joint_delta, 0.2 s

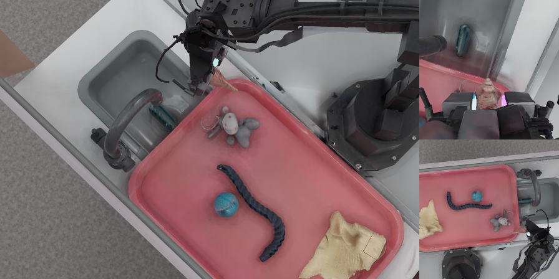R joints -60 3 24 6 62 9, 161 -240 156, 10 5 -99, -94 -32 -11, 28. Camera 346 -40 909, -14 -15 -98, -73 69 0

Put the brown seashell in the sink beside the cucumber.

R454586379479541489493
